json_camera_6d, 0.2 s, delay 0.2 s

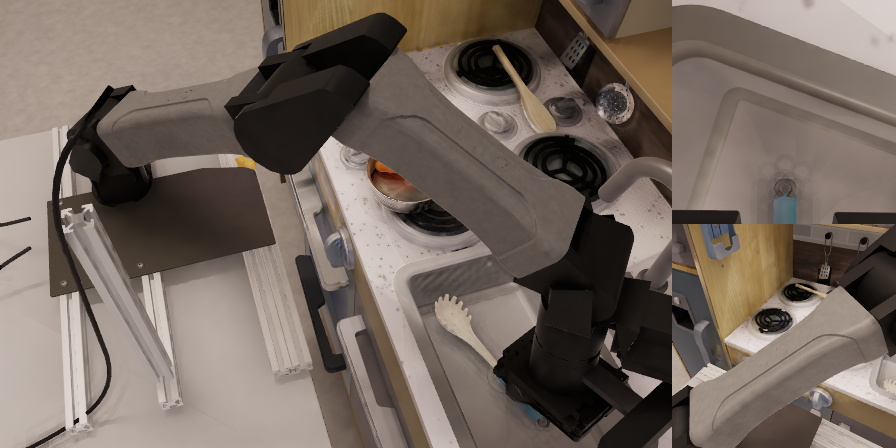R 195 176 683, 12 71 70, -80 48 -35, 11. Camera 675, 0 -59 -81
{"arm": {"position": [0.195, 0.176, 0.683], "rotation": [0.585, 0.519, -0.623, -0.802, 0.481, -0.353], "gripper": 0.011}}

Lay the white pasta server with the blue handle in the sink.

{"arm": {"position": [0.198, 0.186, 0.682], "rotation": [0.562, 0.519, -0.644, -0.818, 0.465, -0.339], "gripper": 0.000}}
